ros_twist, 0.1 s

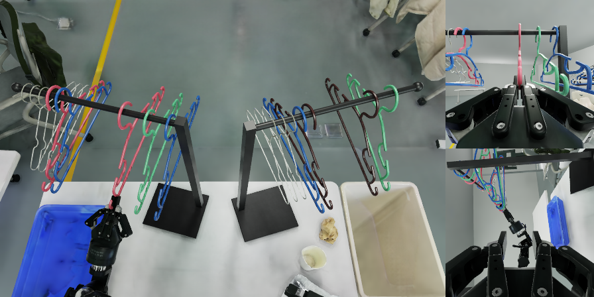R 233 -183 344, 50 87 -5, -9 0 -100, 39. L 438 273 421, 86 -24 46, -26 -97 -1, 6. Camera 159 -25 1223, 48 2 -88, 2 -100 -1

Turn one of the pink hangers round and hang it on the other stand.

right_twist: {linear: {x: 0.000, y: 0.000, z: 0.000}, angular: {x: 0.00, y: 0.00, z: 0.00}}
right_gripper: {position: 0.040}
left_twist: {linear: {x: 0.008, y: -0.053, z: -0.044}, angular: {x: -0.07, y: -0.09, z: 0.04}}
left_gripper: {position: 0.000}
